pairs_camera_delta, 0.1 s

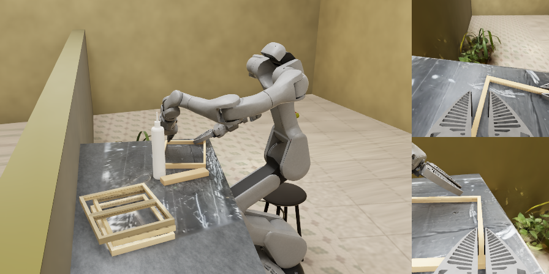R -51 21 2160, -86 46 20, 4 -34 94, 13. L -213 15 2077, -18 45 88, 96 -10 25, 36. Camera 780, 0 -94 -34

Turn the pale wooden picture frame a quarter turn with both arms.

R: position x=+0 y=+0 z=+0 rotation rx=-0.1 ry=+0.0 rz=+0.0 grip=-13 | L: position x=+0 y=-6 z=-2 rotation rx=+0.0 ry=+0.0 rz=+0.0 grip=+2
